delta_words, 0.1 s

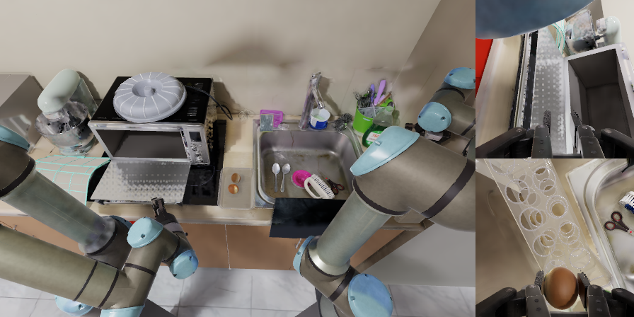R 681 707 627, 17 98 7, -89 12 45, 41. L -296 792 425, -50 37 78, 1 -90 43, 24. Camera 1101, 0 78 62, 100 0 0

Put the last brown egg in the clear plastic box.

R left 63 up 16 near 11 tipaway 0 close 1 L right 0 open 1
